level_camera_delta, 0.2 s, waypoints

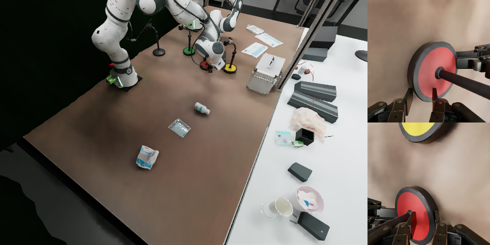R 208 733 1052, 2 79 61, -1 61 -79, 33. L 183 731 1157, -20 77 -61, -15 -64 -75, 33. Camera 765, 1 82 57, 100 -1 0

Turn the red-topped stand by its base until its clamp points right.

R516509527502498504499 L486503478500499501499
